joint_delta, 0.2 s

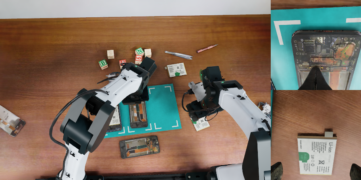R joints 3 91 52 -50 0 -15, 256 -231 56, 0 0 -100, 33 -94 0, 80. L joints -35 122 86 -55 0 -39, 318 28 26, -3 1 -100, 8 -100 -2, 0. Camera 37 46 907, 35 -3 -94, -3 -100 1

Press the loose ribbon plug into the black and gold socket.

R502502496503502503501 L499527478504501499500
